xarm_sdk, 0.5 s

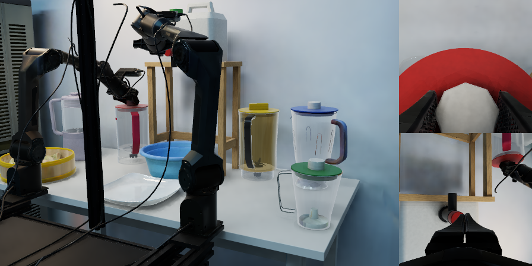R 307 9 436, 87 35 -34, -37 93 0, 0. L 499 279 246, 80 -2 -60, -3 -100 0, 41. Camera -817 -725 421, 87 46 -18, 47 -88 -1
right.set_servo_cartesian([306.8, 9.4, 436.4, 179.8, 70.0, -158.3])
right.set_gripper_position(0)
left.set_servo_cartesian([499.3, 279.2, 246.2, -179.7, -53.2, -2.0])
left.set_gripper_position(350)

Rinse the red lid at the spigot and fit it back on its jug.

right.set_servo_cartesian([306.8, 9.5, 436.5, 179.7, 70.0, -158.3])
left.set_servo_cartesian([497.7, 278.7, 244.9, -180.3, -52.7, -1.7])
left.set_gripper_position(570)
